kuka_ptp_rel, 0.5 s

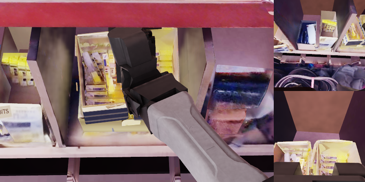R joints 23 150 132 -13 20 11, 646 -32 155, 87 0 -50, 0 -100 1, 16. L joints -1 72 71 -42 -1 -1, 333 247 313, 73 0 -69, 0 -100 0, 73. Camera 153 0 829, 53 -4 -84, -7 -100 1

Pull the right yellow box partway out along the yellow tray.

R: PTP_REL {A1 0.04, A2 0.01, A3 0.15, A4 0.13, A5 -0.39, A6 -0.01}
R: GRIP(0.0)
L: GRIP(73.7)
